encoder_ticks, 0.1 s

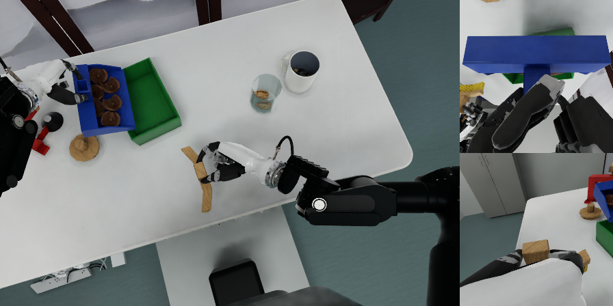R joints 44 -30 15 110 -56 -25 -28, 348 9 142, -11 94 -33, 98 4 -21, 37, tips -18 136 187, -13 184 188, -25 143 149, -46 147 143, -68 151 138. L joints -87 24 16 -40 53 -17 4, 602 220 165, 0 -59 -81, 100 0 0, 34, tips 44 115 189, 44 187 194, 49 130 148, 69 135 140, 89 138 129. Camera 191 -17 810, 26 -7 -96, -26 -96 0
2553,1704,2223,3305,1409,1765,1727,37,-18,136,187,-13,184,188,-25,143,149,-46,147,143,-68,151,138,1059,2320,2227,1597,2648,1858,2094,34,44,115,189,44,187,194,49,130,148,69,135,140,89,138,129

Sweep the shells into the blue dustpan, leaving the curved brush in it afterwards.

2555,1705,2219,3305,1409,1763,1727,13,-18,135,187,-13,184,188,-25,143,149,-46,147,143,-68,151,138,988,2269,2250,1551,2668,1832,2223,12,44,115,189,44,186,194,49,130,148,69,135,140,89,138,129
